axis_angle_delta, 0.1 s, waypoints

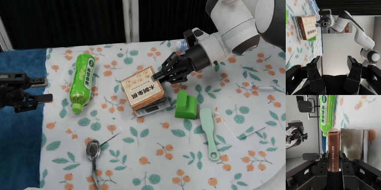R 532 -78 78, -24 91 -33, 6 -33 -94, 17. L 427 231 193, 4 -100 -2, -2 -2 100, 56. Camera -120 40 858, 61 -6 -79, -11 -99 0

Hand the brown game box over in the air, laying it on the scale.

right position: 0.6 -0.7 -1.0; rotation: -0.10 -0.47 0.88 2.2; gripper: 0.0
left position: 0.1 0.5 -0.3; rotation: -0.32 0.59 -0.74 2.1; gripper: 5.5
